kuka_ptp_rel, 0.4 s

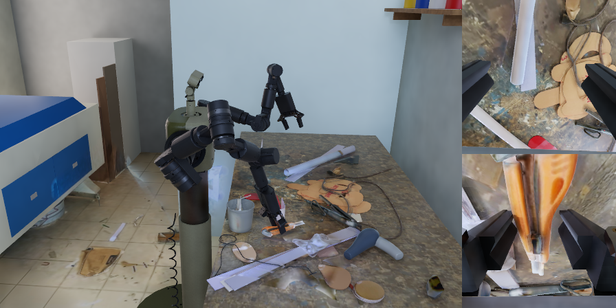R joints 38 58 -41 -112 100 46 -140, 439 -299 63, 32 19 -93, -51 86 0, 41. L joints -166 -109 84 -97 30 147 -41, 552 409 263, 38 0 -92, 76 -57 31, 78. Torso joints 243. Base. Camera 337 -1722 887, -6 94 -34, 100 6 0

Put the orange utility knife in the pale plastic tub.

R: PTP_REL {A1 0.16, A2 0.11, A3 0.24, A4 0.34, A5 0.65, A6 0.38, A7 0.03}
R: GRIP(31.1)
